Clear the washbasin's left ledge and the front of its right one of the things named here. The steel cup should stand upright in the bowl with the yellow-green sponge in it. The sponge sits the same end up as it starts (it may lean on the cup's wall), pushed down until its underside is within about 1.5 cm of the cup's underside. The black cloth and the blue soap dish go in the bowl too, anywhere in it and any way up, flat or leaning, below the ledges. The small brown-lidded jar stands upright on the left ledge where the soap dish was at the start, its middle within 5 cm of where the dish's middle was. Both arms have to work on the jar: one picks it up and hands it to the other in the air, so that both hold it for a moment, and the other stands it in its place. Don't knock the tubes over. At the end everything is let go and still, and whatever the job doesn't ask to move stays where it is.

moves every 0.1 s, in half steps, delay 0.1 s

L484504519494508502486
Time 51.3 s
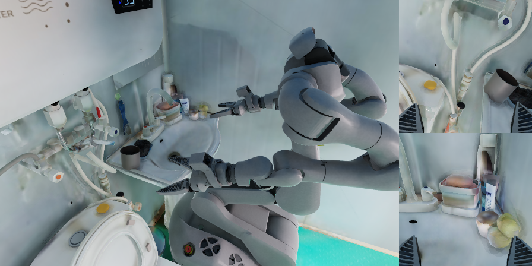C534 R520650520415540534538503592118e658605437 L467647394413535536528474593119e623607351

L467508541487516505485
L440512571478528509493e388612424
L422514591472536511500e339630416
L413510606468542513500
L410508603467540515500
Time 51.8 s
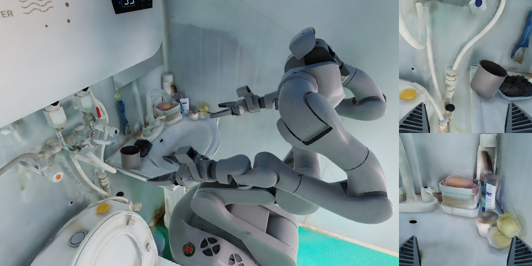C534 R520650520415540534538503592118e658605437 L455652408420538547547491588104e603624340

L415506594469536515500
L421506583473534513500
L438502561480526510500
L453500543484518509500
L476498520491510506500
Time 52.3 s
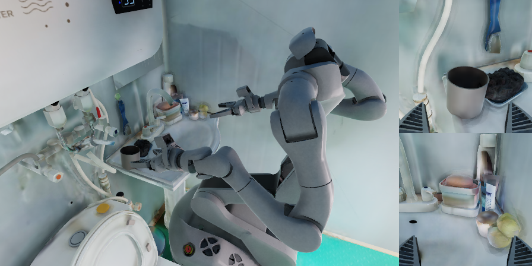C534 R520650520415540534538503592118e658605437 L438655429432543559569513571104e563638332

L489496504
L496498500
hold
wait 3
L487504510497498499500
L474510521497498497500
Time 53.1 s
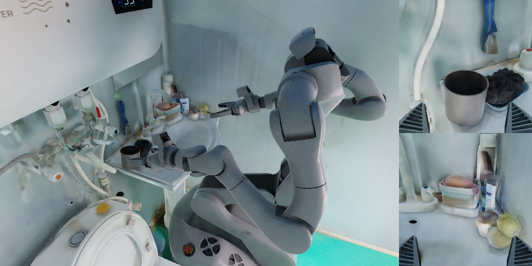C534 R520650520415540534538503592118e658605437 L436655431433544559571516568104e556638332

L459512532496498495500
L450512535493498494500
L448510536493498494500
L445508535494496496500
L455506529495496498500
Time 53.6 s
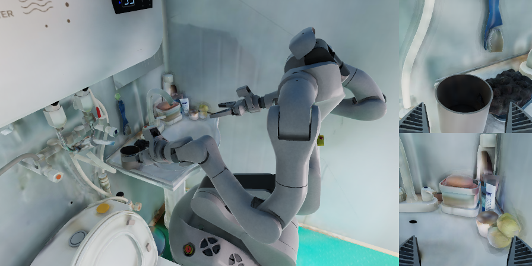C534 R520650520415540534538503592118e658605437 L427659439435550557571516568104e540640340

L465504525497498497500
L481500512497500499467
L491498504500500500467
L500502500500500500483
L501502502500500500483
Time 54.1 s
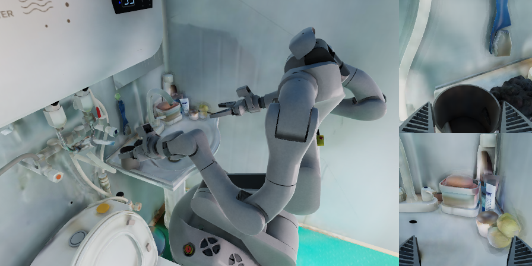C534 R520650520415540534538503592118e658605437 L421660443435552555571516569088e533640344

L501502502500500500483
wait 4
L511484489503500501490
L521470477503502503490
L560474478509520501490
L591486481511538496490
L611508503510548492490
L618524526510552492490
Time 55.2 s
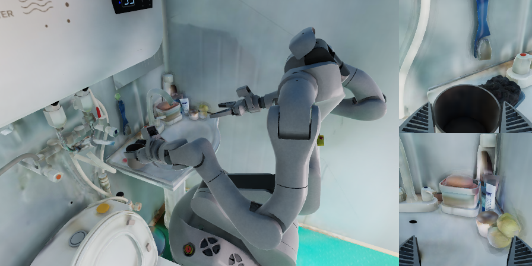C534 R520650520415540534538503592118e658605437 L433654440445548569581511557088e540636333

L597540560505540491490
L574548582501526493490
L558540597502522495490
L546536594501520497490
L544534594501518497490
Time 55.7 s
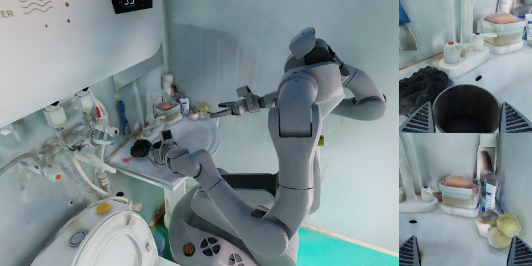C534 R520650520415540534538503592118e658605437 L455665459472548583595503531088e539633329

L543532597501518497490
L541534598504516499490
L541536596504516499490
L534542584502512499490
L523542573502506499490
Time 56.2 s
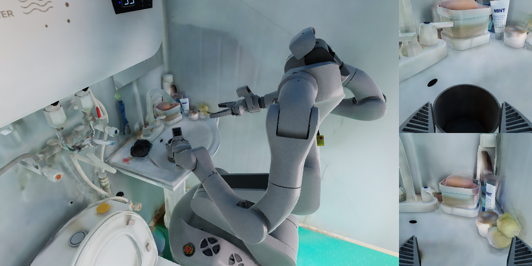C534 R520650520415540534538503592118e658605437 L468678483487548587599500516088e531637339

L513534553
L509524538
L501510519
L499500509
L497496503
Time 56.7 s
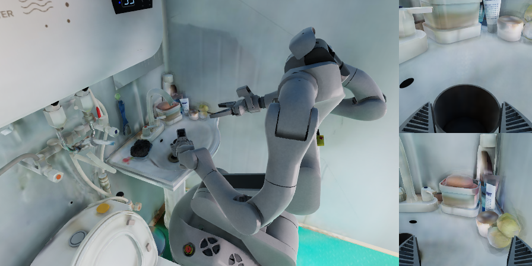C534 R520650520415540534538503592118e658605437 L472685492488548587599499514088e530640346

L499496503
L498496501
L498496501
L498496501
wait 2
L500510500
L500522500
L504532499
L506534498500500500490
L506522498500500500517
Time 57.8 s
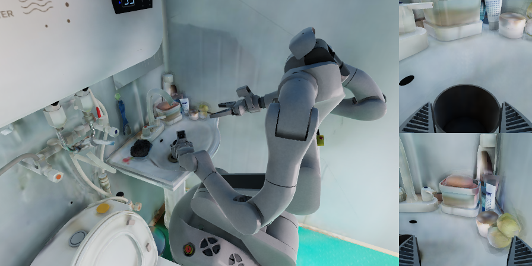C534 R520650520415540534538503592118e658605437 L471688493488547587599500514088e530640347

L505512496500500500517
L504506499500500500515
L503506497
L503508497
L503508497
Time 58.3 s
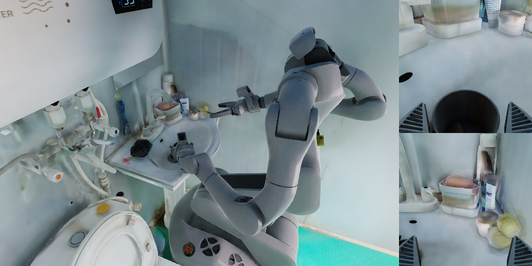C534 R520650520415540534538503592118e658605437 L472689493488546588599500514103e531640346

L501506497
hold
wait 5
L503478490
L503458481
L501428461500500500508
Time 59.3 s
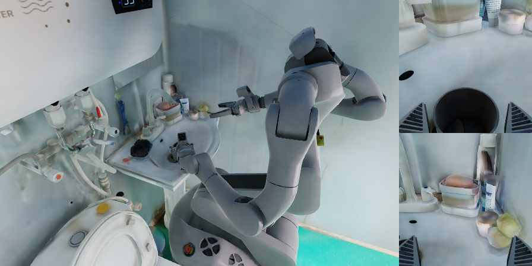C534 R520650520415540534538503592118e658605437 L472688491487547587599501514103e531640345

L500412446502500499508
L477430425503500501505
L454460413503498501500
L441474407503498503500
L442472409503498503500
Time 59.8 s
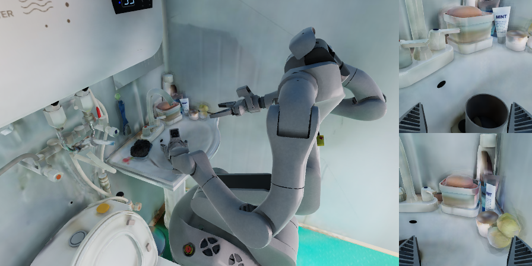C534 R520650520415540534538503592118e658605437 L463672474484545588599502517110e533634334

L441476407503498501500
L441476407503498501500
L430486416503496503500
L419494427505496502500
L418512462
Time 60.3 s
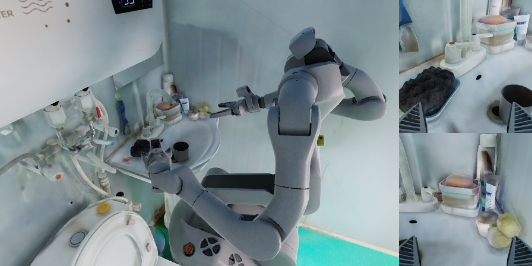C534 R520650520415540534538503592118e658605437 L446667451480542589598504520110e534628325

L415524491503498503500
L431520506
L447508508
L473500507
L489494504
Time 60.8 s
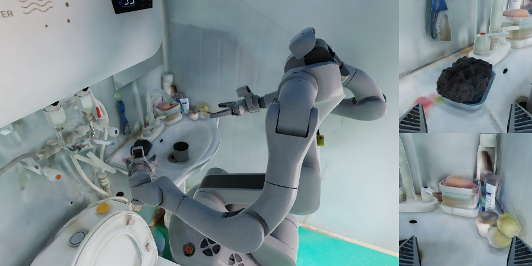C534 R520650520415540534538503592118e658605437 L430673448479541589598504521110e526628328

L500492504
L501494504
L501494504
L501494504
L501496504
L501496502
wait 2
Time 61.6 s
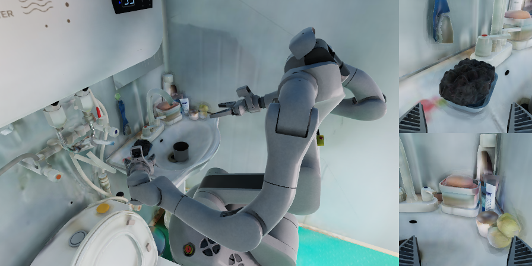C534 R520650520415540534538503592118e658605437 L430672449479540589598504521110e525628330

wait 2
L495504515
L490508530
L485512543
L482512546
L482510542
L483508533
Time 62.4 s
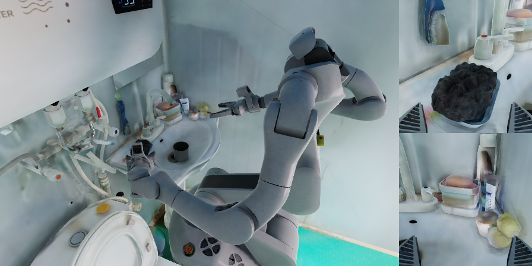C534 R520650520415540534538503592118e658605437 L428674457480540589598504520110e521629334

L490504517500498500460
L493502505500498500460
L497504499500500500474
L497504499500500500480
L500504500500500500480
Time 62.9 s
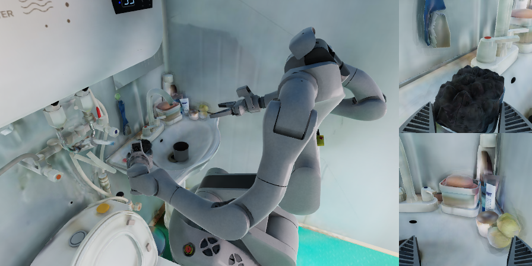C534 R520650520415540534538503592118e658605437 L426675461479540589598505521086e519630337

L500504500500500500480
hold
hold
hold
hold
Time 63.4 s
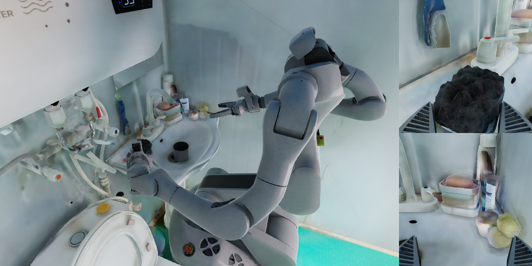C534 R520650520415540534538503592118e658605437 L426675461479540589598505521086e519630337

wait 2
L510490494497500499490
L521476487497502499490
L547476477488514498490
L574486470481524497490
L584502477473528498490
L585518487468526500490
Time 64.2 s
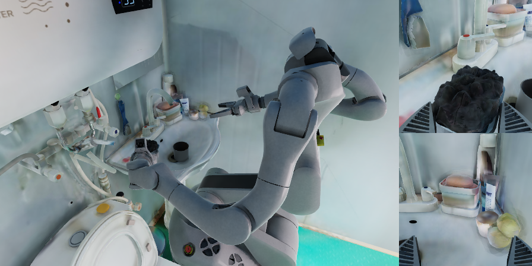C534 R520650520415540534538503592118e658605437 L438672457490549587599504510086e518625332

L577532499465522503490
L572540508465520505490
L565538511467518504490
L558532511470518506490
L540518510476514505490
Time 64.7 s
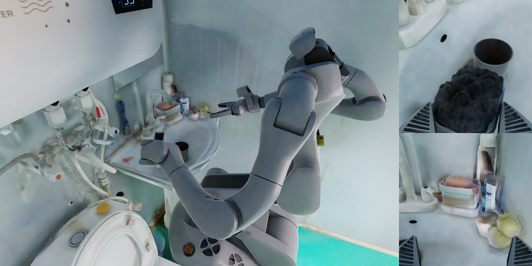C534 R520650520415540534538503592118e658605437 L459684458504573569599505489086e509619332

L525510507484510504490
L509500505493504503490
L501494502
L498494501
hold
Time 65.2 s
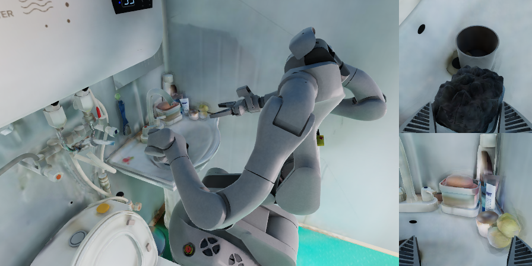C534 R520650520415540534538503592118e658605437 L464687460506579561598505483086e504617336

hold
L501512504
L503528507
L503538507
L503540507
L502524506500500500514
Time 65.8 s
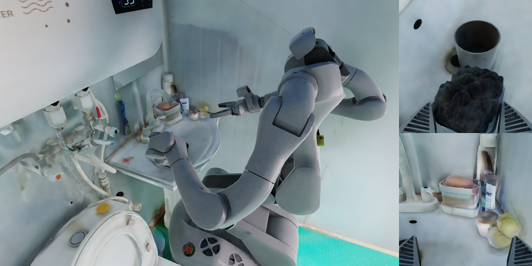C534 R520650520415540534538503592118e658605437 L464692461506579561598505483085e504618337

L503508503500500500514
L500502500500500500513
hold
hold
hold
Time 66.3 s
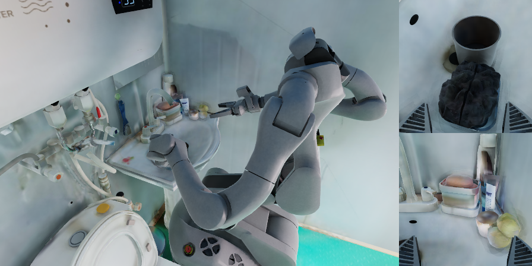C534 R520650520415540534538503592118e658605437 L464694461506579560598505483098e505619338

hold
hold
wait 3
R509506505500510500460 L500478494
R516514509498522501460 L499454487
R526520511498528501474 L509422496506500500477
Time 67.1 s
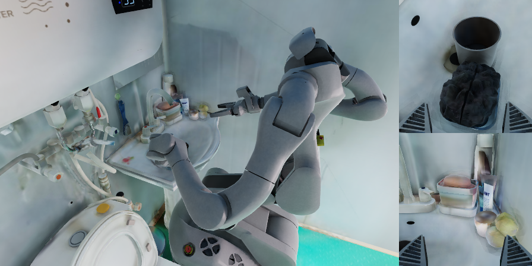C534 R520651520417540538543503590088e657604435 L464691460506579560598505483098e505619337

R529522514498530501500e501474482 L515402511513500499477
R529524514498530501500e502482488 L536426552523502497489
R525522509500530500500 L550454588529502497500
R523520510501526502500 L561464609533502497500
R520514511499524503500e491508495 L561462614535502497500
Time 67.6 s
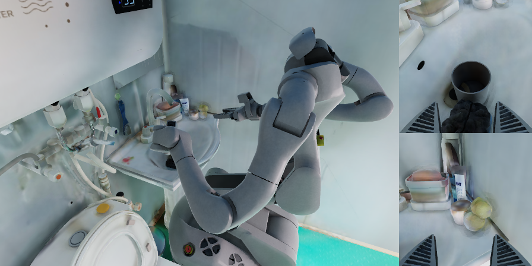C534 R527656522429540557564505576073e656599430 L469674471506568573598508484073e509622337

R509506507499514503500e503512512 L560462612533504496500
L557466611528504495500
R496498500 L554466612521504498500
L551468611516504498500
Re509508516 L547464611513504499500
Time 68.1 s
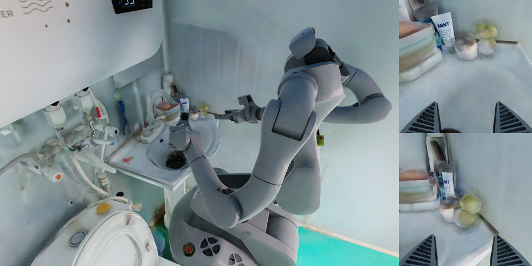C534 R529658523433540563570506571073e656600430 L484667499510550586598510483073e515633350

Re512508519 L545464611509504501500
L545466611503504501500
L542466610
L537466602500504500500
L535470592
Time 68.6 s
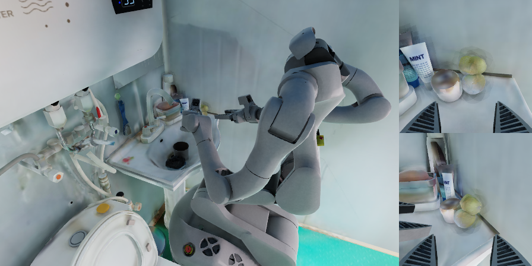C534 R529658523433540563570506571073e657601432 L497661525513547587597510480073e512636371

L523476568
L518480549500502500500
L505490524
Re506504509 L499494509
Re506504509
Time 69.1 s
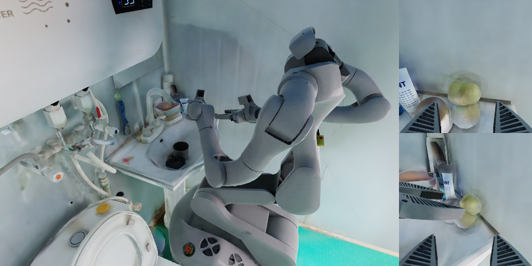C534 R529658523433540563570506571073e657601432 L502658538515547587597510478073e511634384

hold
hold
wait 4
L501504519
L504510537498500501500
L506510552
